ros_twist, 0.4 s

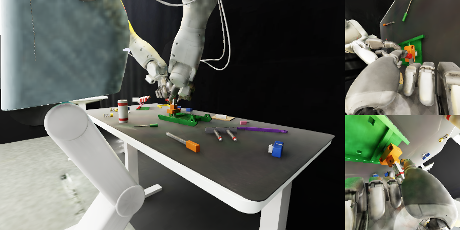R 463 12 89, -5 52 -85, -100 -10 0, 41, tips -40 -70 204, -35 -117 203, -18 -75 101, 2 -78 93, 20 -85 82. L 456 68 97, -61 -57 -55, 59 13 -79, 11, tips -41 91 191, -42 110 193, -21 77 100, 0 79 94, 18 86 83. Camera -139 -683 200, 63 75 -19, 77 -64 0

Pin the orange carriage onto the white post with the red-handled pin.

right_twist: {linear: {x: -0.002, y: -0.001, z: -0.023}, angular: {x: 0.04, y: 0.00, z: 0.03}}
right_gripper: {position: 0.043}
right_thumb: {thumb_x: 0.000, thumb_y: 0.000, thumb_z: 0.000}
right_index: {index_x: 0.000, index_y: 0.000, index_z: 0.000}
right_middle: {middle_x: 0.000, middle_y: 0.000, middle_z: 0.000}
right_ring: {ring_x: 0.000, ring_y: 0.000, ring_z: 0.000}
right_little: {little_x: 0.000, little_y: 0.000, little_z: 0.000}
left_twist: {linear: {x: 0.001, y: -0.001, z: -0.001}, angular: {x: 0.01, y: -0.12, z: -0.01}}
left_gripper: {position: 0.000}
left_thumb: {thumb_x: 0.000, thumb_y: 0.000, thumb_z: 0.000}
left_index: {index_x: 0.000, index_y: 0.000, index_z: 0.000}
left_middle: {middle_x: 0.000, middle_y: 0.000, middle_z: 0.000}
left_ring: {ring_x: 0.000, ring_y: 0.000, ring_z: 0.000}
left_little: {little_x: 0.000, little_y: 0.000, little_z: 0.000}
